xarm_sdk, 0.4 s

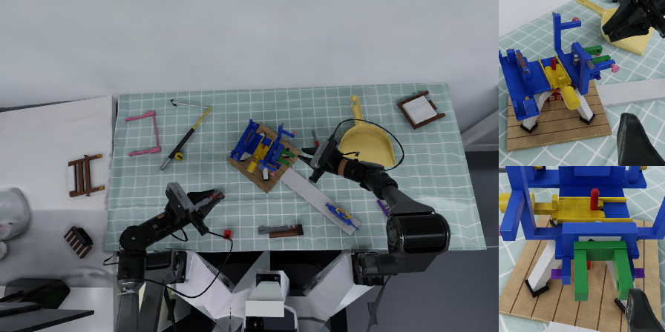R 327 -119 135, 45 75 -49, 87 -50 4, 19. L 168 139 256, 55 -74 -39, -79 -61 3, 22. Camera 0 -11 1062, 30 6 -95, 1 -100 -6
right.set_servo_cartesian([327.4, -118.6, 134.9, 175.6, -60.7, 64.1])
right.set_gripper_position(163)
left.set_servo_cartesian([167.7, 139.0, 255.7, 175.4, -66.8, -48.4])
left.set_gripper_position(185)

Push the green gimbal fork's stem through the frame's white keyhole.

right.set_servo_cartesian([375.7, -149.0, 162.7, 154.7, -59.1, 72.3])
right.set_gripper_position(157)
left.set_servo_cartesian([170.4, 138.2, 246.6, 161.3, -59.0, -35.0])
left.set_gripper_position(191)
